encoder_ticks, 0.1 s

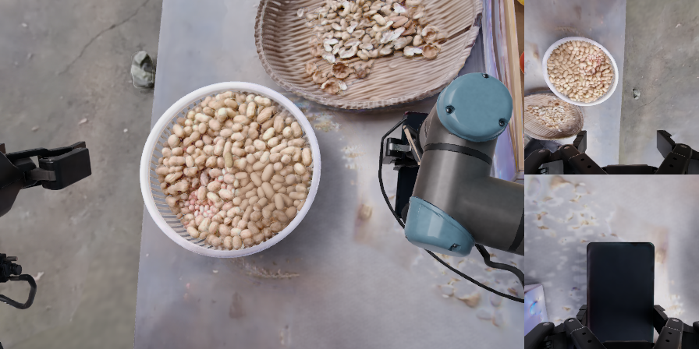R joints 75 -86 129 -134 -86 -9, 448 -175 72, 5 6 -100, 10 99 7, 78. L joints 72 -127 112 -103 -82 -17, 372 268 426, 48 -1 -88, -1 100 -2, 88. Camera 197 -59 1021, 24 14 -96, 3 -99 -14
2901,1066,3515,519,1069,1944,78,2864,605,3327,875,1115,1858,88

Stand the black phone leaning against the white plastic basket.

2886,940,3593,509,1157,2085,38,2864,605,3327,875,1115,1858,88
